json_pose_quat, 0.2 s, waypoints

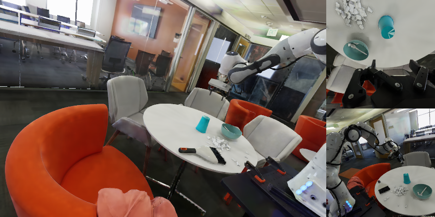R 703 -116 289, 20 -36 -91, 88 48 0, 88. Camera -75 892 558, 75 -56 -37, -48 -83 30
{"arm": {"position": [0.703, -0.116, 0.289], "rotation": [0.181, 0.499, 0.841, -0.106], "gripper": 0.088}}

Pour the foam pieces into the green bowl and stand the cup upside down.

{"arm": {"position": [0.711, -0.118, 0.300], "rotation": [0.149, 0.488, 0.856, -0.087]}}
